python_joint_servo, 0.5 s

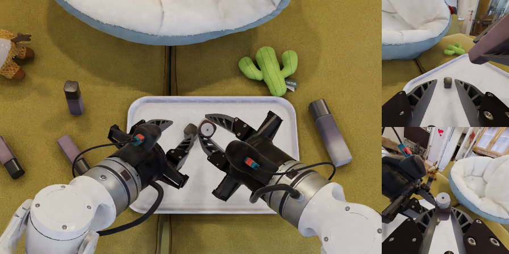R joints -104 -51 82 -104 3 0 28, 481 -130 131, 72 60 -33, 69 -60 41, 24. L joints 87 -83 -62 -90 0 28 -14, 510 -78 62, 67 -56 -49, -65 -76 -2, 37. Camera 117 -82 895, 44 -2 -90, -5 -100 0
right.servo_j([-1.809, -0.898, 1.431, -1.823, 0.055, 0.001, 0.486])
right.gripper.move(0.024)
left.servo_j([1.517, -1.456, -1.077, -1.571, 0.004, 0.489, -0.238])
left.gripper.move(0.037)

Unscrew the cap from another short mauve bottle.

right.servo_j([-1.580, -0.965, 1.299, -1.693, 0.056, 0.181, 0.601])
right.gripper.move(0.011)
left.servo_j([1.562, -1.489, -1.171, -1.823, 0.000, 0.814, -0.131])
left.gripper.move(0.044)
